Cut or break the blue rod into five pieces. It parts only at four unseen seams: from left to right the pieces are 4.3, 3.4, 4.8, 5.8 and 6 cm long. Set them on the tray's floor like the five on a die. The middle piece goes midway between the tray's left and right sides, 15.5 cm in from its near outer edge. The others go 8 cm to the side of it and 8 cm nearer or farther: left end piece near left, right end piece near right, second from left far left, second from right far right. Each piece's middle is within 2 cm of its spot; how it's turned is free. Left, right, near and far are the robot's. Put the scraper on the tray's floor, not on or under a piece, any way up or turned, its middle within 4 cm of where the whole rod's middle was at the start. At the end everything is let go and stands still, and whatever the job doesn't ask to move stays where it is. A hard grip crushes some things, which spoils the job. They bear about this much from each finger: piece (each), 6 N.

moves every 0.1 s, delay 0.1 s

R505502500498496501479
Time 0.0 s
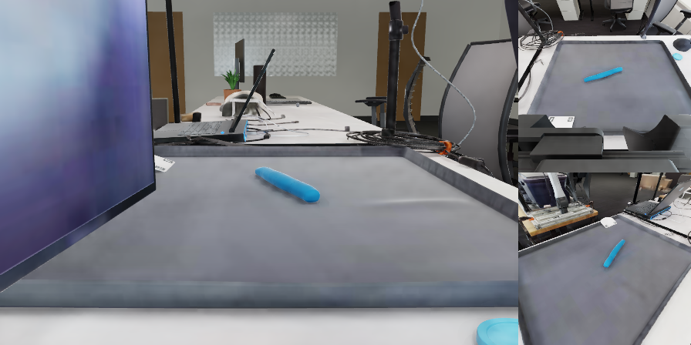C512 R447501457570572501500501400073

R509505500495493501479
R519510499491486502490
R526518500487481504509
R531523500485476506500
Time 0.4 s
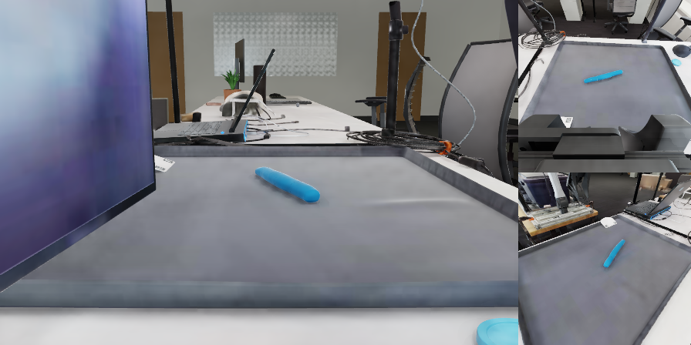C512 R450500456570571501506496400053

R531524501484474506500
R532521501483473505500
R532520501483472504500
R532521502483472505500
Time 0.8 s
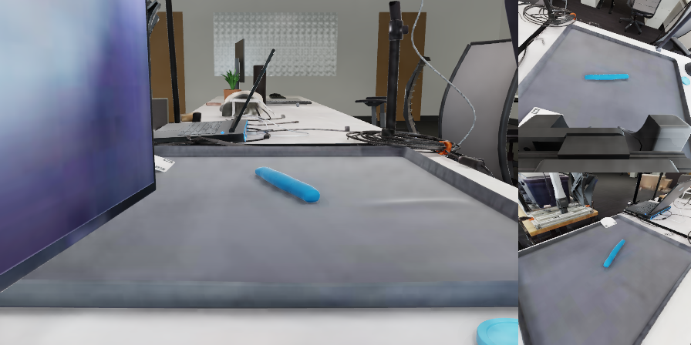C512 R459506455566575505527483405051

R531522503483471505500
R531523504483471506500
R529525505483471506500
R527526505483471507500
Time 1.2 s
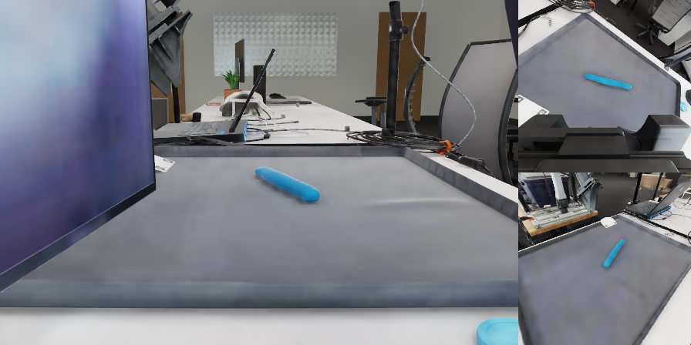C512 R469509454563577508547471417051

R524529506483471509500
R523530505483471510500
R521532505483471511500
R519535505483471512500
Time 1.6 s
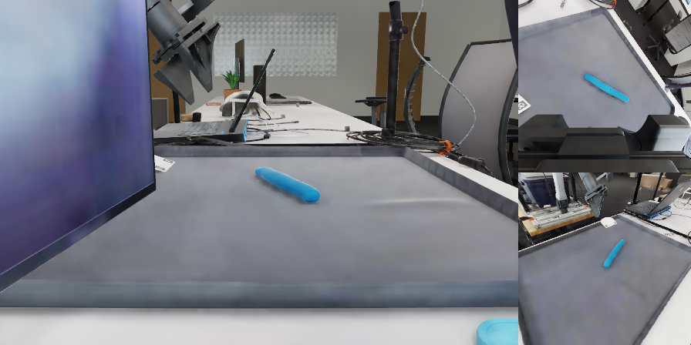C512 R482512453560580510567458439051

R517536505482471512500
R517536506482471512500
R517536506482471513500
R517536505482472513500
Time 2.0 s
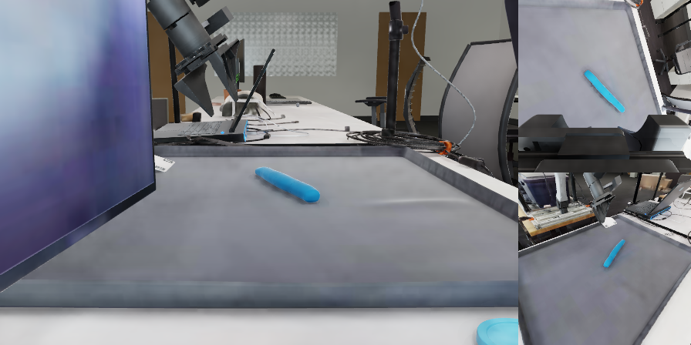C512 R492516454554583511580452465051

R517537503482472513500
R514539502481472514500
R514540502481472514500
R514540502480473514500
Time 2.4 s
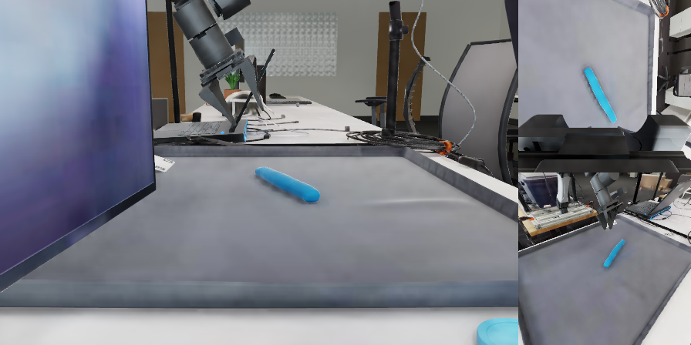C512 R501520454550586511586451489051

R513540502480473514500
R504536502484480513500
R499538501487483514500
R495539501489487514500
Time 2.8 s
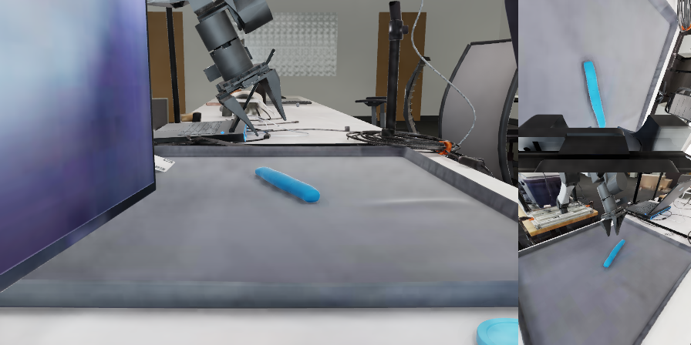C512 R511524455546589507587454519051

R499539502490488512500
R496540502492490512500
R494540503494492512500
R493537503495495511500
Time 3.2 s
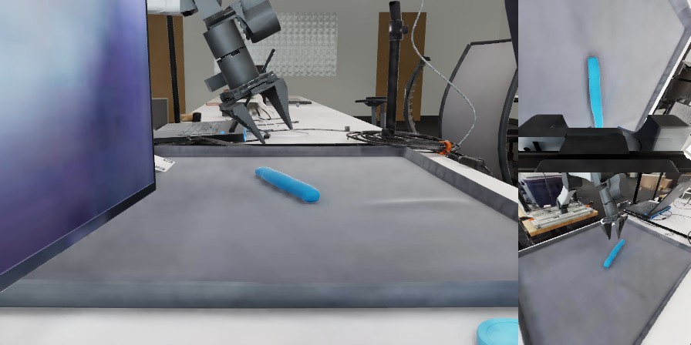C512 R514528454543590505586458529051

R492536503496496510500
R492535503496497510500
R493536504497497510500
R493537504497497510500
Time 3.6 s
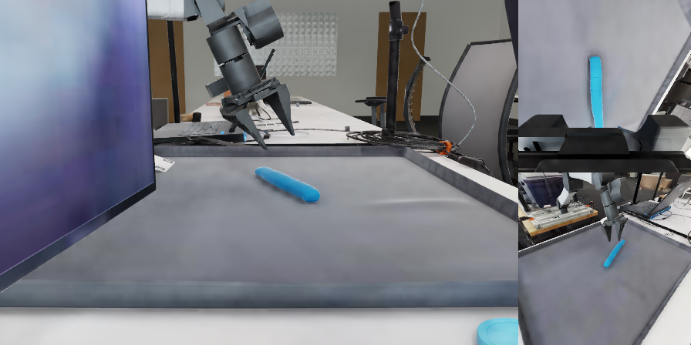C512 R514530454542591504586459531051

R491535504497497510500
R489531504497498510500
R489529504497498509500
R489528504497498509500
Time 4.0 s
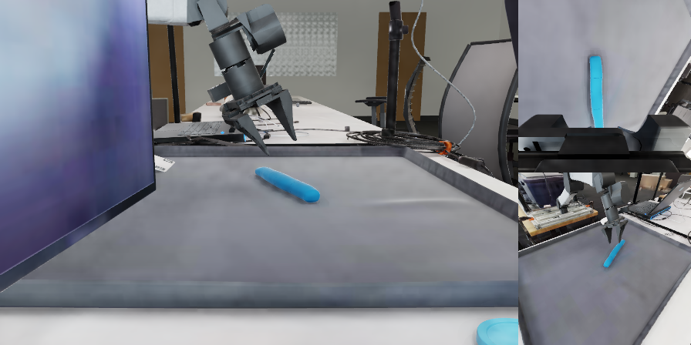C512 R515532454541591504586460532051

R489528504497498509500
R489528504498498509500
R490526502499498508500
R491518500499499506500
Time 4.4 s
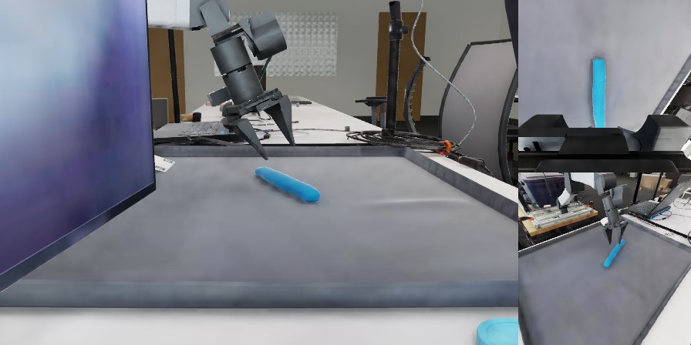C512 R514536456538592503587463534051

R495507498499500503500
R500498498
R503495499
R503495499
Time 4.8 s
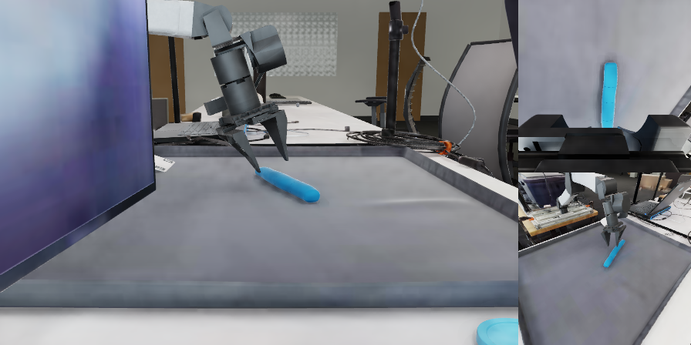C512 R511541455533595502588469535051

R503494500
R503495500
R503495499
R503495500
R503495500
R503495499
R503495500
R503495500
R502497500
hold
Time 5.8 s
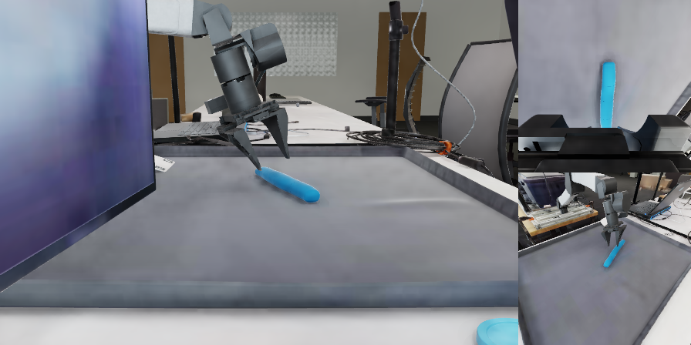C512 R512540455534594502588468535051

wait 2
R502503500
R504507500501500499500
R507512501
R509516502501499498500
R509519502
R508521502
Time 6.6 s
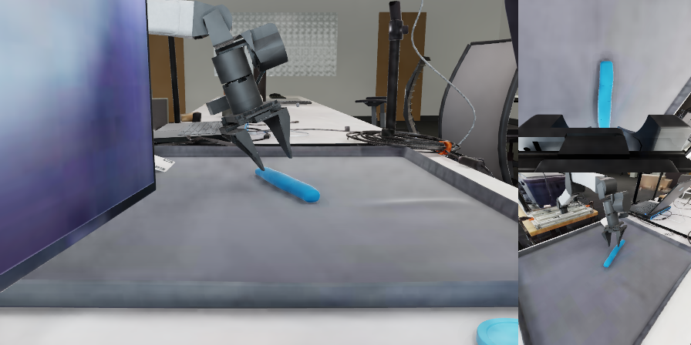C512 R513540456535594502587466535051

R506523502
R503521502
R503518502
R505514502
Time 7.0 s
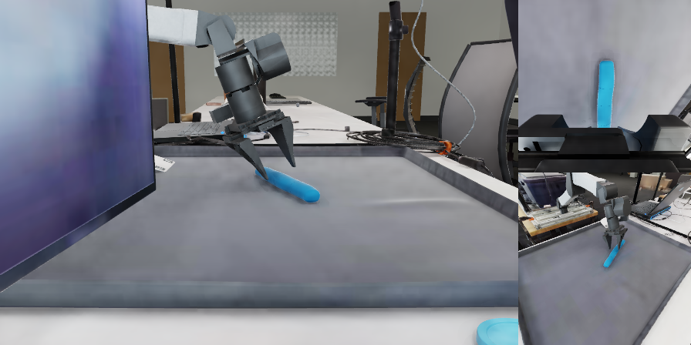C512 R515544456535594502587466535051

R506513502501499499496
R505515502
R504514502
R503514502
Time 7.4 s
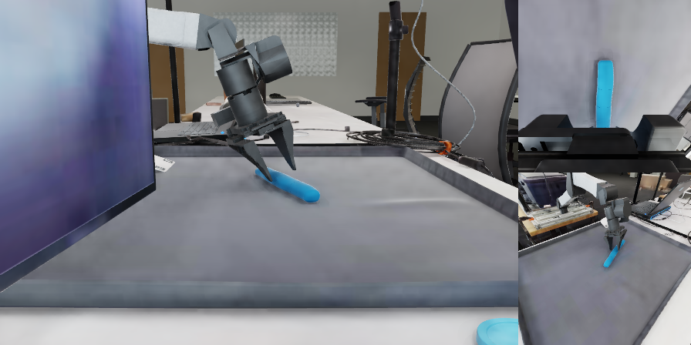C512 R515545456536593502587465535044

R501515502
R499516502
R499515502
R499515502
R499515502
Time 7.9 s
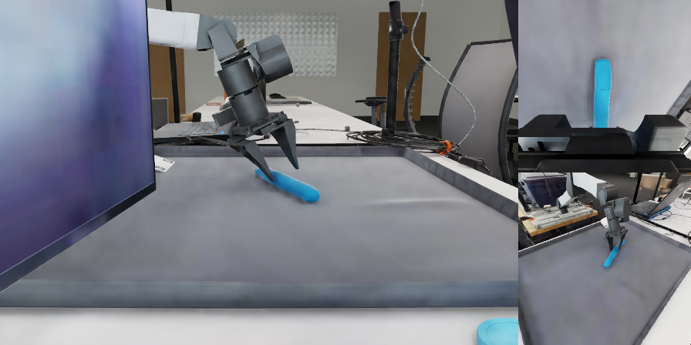C512 R517544456538593502586464535046

R498514502
R498511502
R498507501
R500502501
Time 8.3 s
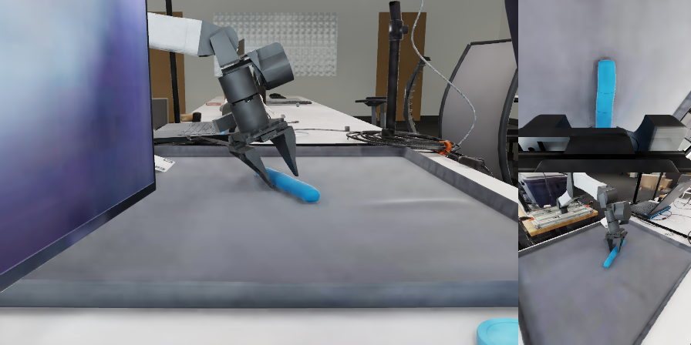C512 R516548456536593502587465535046

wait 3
R500502501
R500502501501500500494
R501503501501500500494
R501504501501500501490
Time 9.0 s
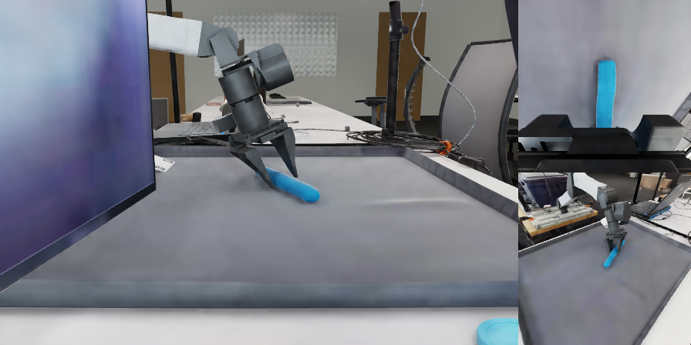C512 R516548456536593502587465535044

R501503501
R500503501
R500502501
R498503500500500501494
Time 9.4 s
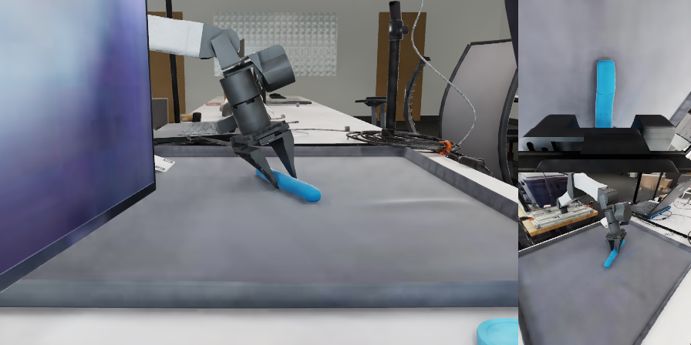C512 R517548456537593503587465535033

R498503500500500501494
R498503500
R499502500
R499502500
